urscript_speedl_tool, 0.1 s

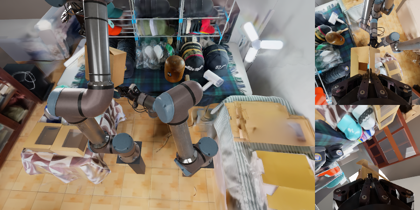R -285 767 623, -89 -9 45, -35 -49 -80, 1. L -336 481 700, -1 100 0, -42 0 -91, 3. Camera 1073, -2 85 53, 100 3 0

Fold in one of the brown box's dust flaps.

speedl(in_tool([-0.003, 0.000, -0.007, 0.00, 0.00, 0.00]), a=5) # right
rq_move(254) # right
speedl(in_tool([0.000, 0.000, 0.000, 0.00, 0.00, 0.00]), a=5) # left
rq_move(255) # left
